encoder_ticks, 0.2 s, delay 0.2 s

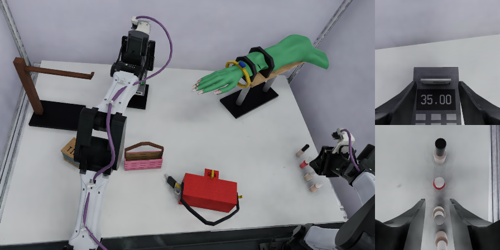R joints -44 70 38 -16 -32 -31, 269 -458 91, 78 0 -62, 0 -100 0, 32. L joints -14 133 118 -6 -5 -4, 649 164 184, 92 -12 -36, -13 -99 0, 56. Camera -118 200 859, 56 -21 -80, -11 -98 18
1548,2850,2478,1866,1683,1693,32,1890,3559,3387,1978,1988,2004,56

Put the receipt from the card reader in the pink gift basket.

1548,2850,2478,1866,1683,1693,32,1893,3604,3457,1940,1995,2009,57
